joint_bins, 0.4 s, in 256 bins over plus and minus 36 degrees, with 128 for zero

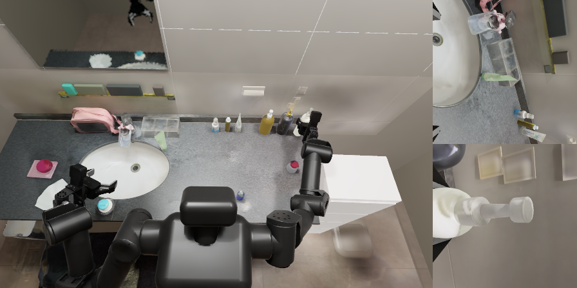R joints -37 -34 5 -61 -30 32 5, 678 -508 145, 88 -12 -45, -13 -99 0, 48. L joints 33 26 75 -153 24 72 -69, 255 426 298, 75 -31 -58, -39 -92 -1, 107. Camera -96 -19 1235, 48 0 -87, 3 -100 2

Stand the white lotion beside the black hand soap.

104 137 138 174 141 105 139 80 128 128 128 128 128 128 128 255
